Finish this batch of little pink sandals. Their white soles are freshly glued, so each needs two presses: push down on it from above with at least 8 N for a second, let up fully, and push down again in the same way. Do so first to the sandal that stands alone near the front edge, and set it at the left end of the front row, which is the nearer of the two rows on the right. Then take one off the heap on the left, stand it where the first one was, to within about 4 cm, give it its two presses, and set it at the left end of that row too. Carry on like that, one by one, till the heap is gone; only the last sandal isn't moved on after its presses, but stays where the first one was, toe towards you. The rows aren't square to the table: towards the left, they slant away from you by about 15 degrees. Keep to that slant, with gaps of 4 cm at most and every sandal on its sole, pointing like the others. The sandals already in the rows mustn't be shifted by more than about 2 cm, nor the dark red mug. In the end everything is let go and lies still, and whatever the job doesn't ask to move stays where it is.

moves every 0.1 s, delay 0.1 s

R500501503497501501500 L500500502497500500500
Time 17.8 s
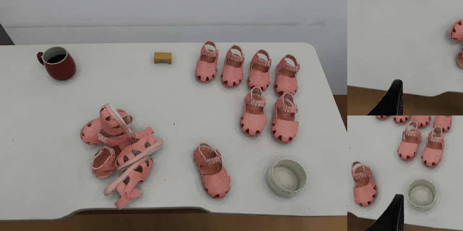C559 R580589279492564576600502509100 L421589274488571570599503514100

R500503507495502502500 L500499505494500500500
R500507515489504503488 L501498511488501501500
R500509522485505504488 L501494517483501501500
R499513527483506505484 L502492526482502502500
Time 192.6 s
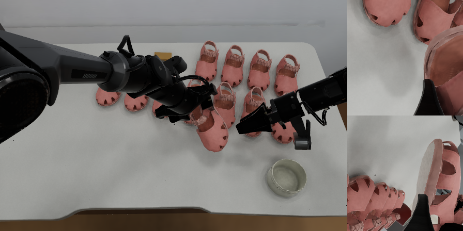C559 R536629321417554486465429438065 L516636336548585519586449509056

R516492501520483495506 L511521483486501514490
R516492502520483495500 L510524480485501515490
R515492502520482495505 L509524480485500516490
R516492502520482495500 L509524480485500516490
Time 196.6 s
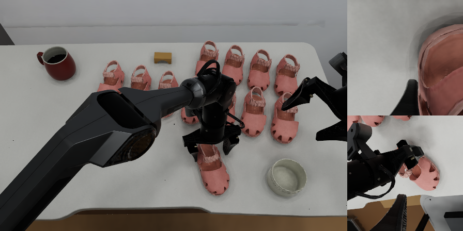C559 R568620317453588510577546455095 L523667320504596473598502519078

hold
hold
hold
hold
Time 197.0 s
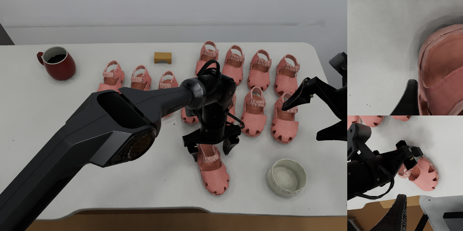C559 R568620317454588510577545455095 L523667320504596473598502519078

hold
L500493502501499499500
L499486504
L499472505502499499500
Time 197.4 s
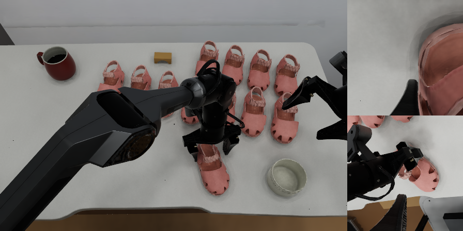C559 R568620317454588510577545455095 L523666320504596473598502519078

L498460507503499499500
L500461497506499500486
L501466486509498502486
L504482474512499503463
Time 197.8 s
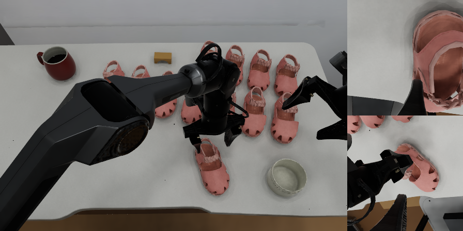C559 R568620317454588510577545455095 L523654320504597477598501520068

L509494470513500502469
L509500476510500500484
L506504482508500500480
L504506487507500500481
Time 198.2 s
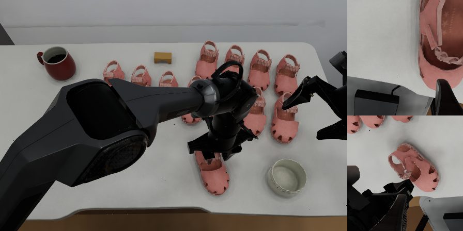C559 R568620317454588510577545455095 L525651310499599488598503520030

L503507489506500499491
L504506490505500499500
L504504492504500499500
L504502495504500499500
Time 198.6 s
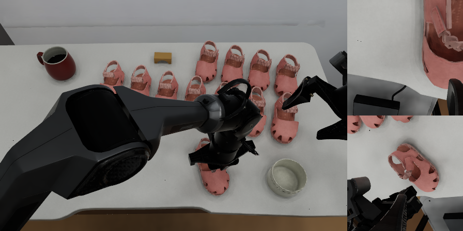C559 R568620317454588510577545455095 L525653306498600493598504520016

L504503496503500499500
L503504496503501499500
L503505495503501499500
L502505495
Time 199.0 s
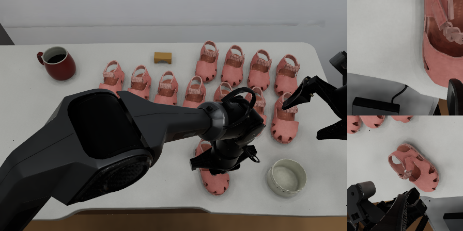C559 R568620317454588510577545455095 L525654304497600495598504520016

L503503497
L503501499
L503500500
L502500500
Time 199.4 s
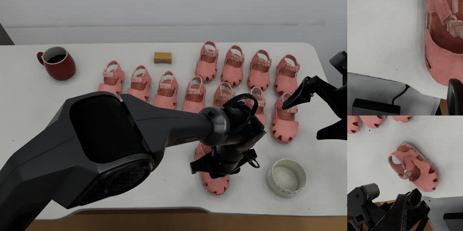C559 R568620317454588510577545455095 L525655303497600496598504520016

L502500500
L502500500
L502499501
hold
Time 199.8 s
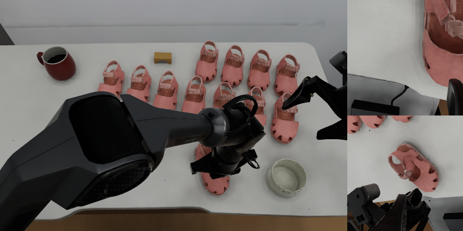C559 R568620317454588510577545455095 L525655303498600497598503520016

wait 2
L501511503500499499500
L501521505500498499500
L500529505
L498532503
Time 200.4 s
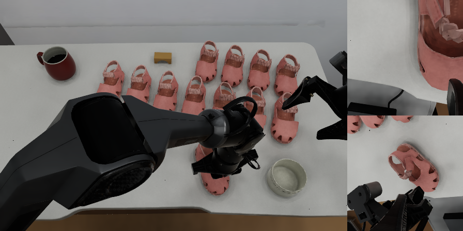C559 R568620317454588510577545455095 L526658304499600498598501520016

L499525503
L500520503
L500519504
L500521503
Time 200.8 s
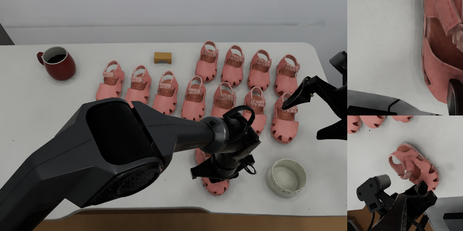C559 R568620317454588510577545455095 L526663303499600497598502520016

L499522503
L499524503
L499526503
L499528503
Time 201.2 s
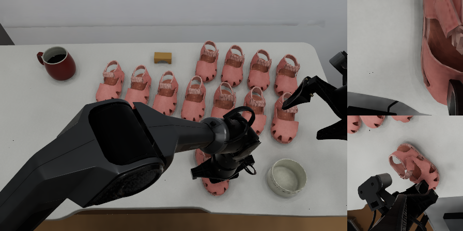C559 R568620317454588510577545455095 L526664303499600497598502520016

L499528503
L499527503
L499527503
L499527503
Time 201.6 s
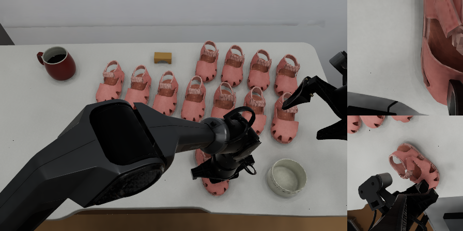C559 R568620317454588510577545455095 L526664303498600497598502521017

L499527503
L499527503
L499527503
L499527503
L499527503
L499527503
L499527503
L499527503
L499527503
L499527503
L499527502
L499514502
L499501503
L499490503
L498479503
L498483502
L498489502
L495508501
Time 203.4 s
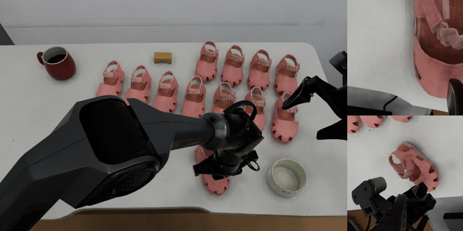C559 R568620317454588510577545455095 L528659304501600499598499521017

L493520500498500503500
L493526500498500503500
L495522500
L498518502
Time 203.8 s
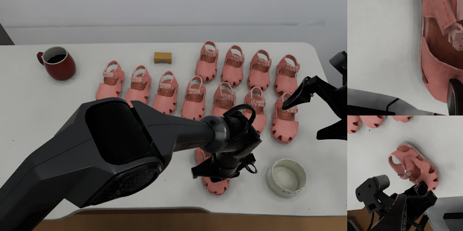C559 R568620317454588510577545455095 L527662304499600498598501521016

L498519502
L498521502
L497523502
L497525502
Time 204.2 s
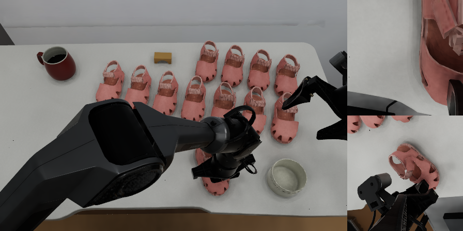C559 R568620317454588510577545455095 L527663304499600498598502521016

L498527502
L498529502
L498529502
L498528502
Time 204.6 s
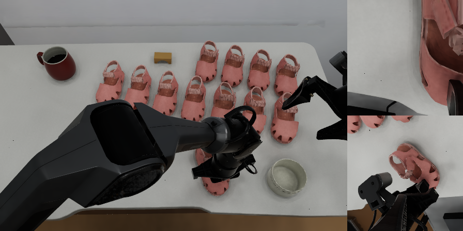C559 R568620317454588510577545455095 L527664304498600497598502521016

L498528502
L498528502
L498528502
L498528502
L497528502
L498528502
L498528501
L497528502
L497528502
L498528501
L498528501
L498528502
L497528502
L497506502
L497483501
L497481501
L497480501
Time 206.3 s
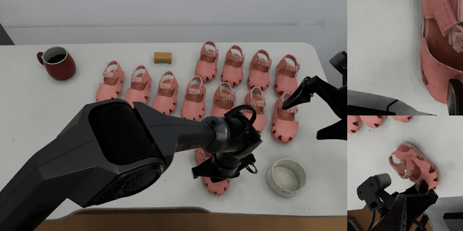C559 R568620317454588510577545455095 L527662304499600498598502521016

L495472501500500500518
L491465498499500502518
L486462496499500502529
L482463494498499502521
